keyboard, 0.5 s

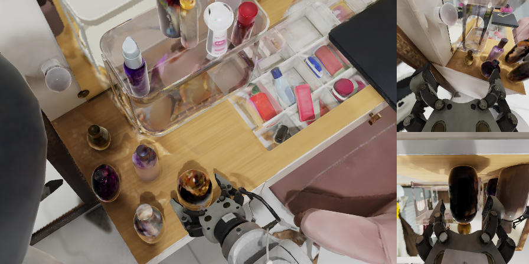R -5 884 222, -49 56 67, -81 0 -59, 91. L -287 826 268, 57 24 79, 82 -3 -57, 121. Camera 953, 0 93 36, 100 0 0

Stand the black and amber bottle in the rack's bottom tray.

R> a3 f4 w3 x65
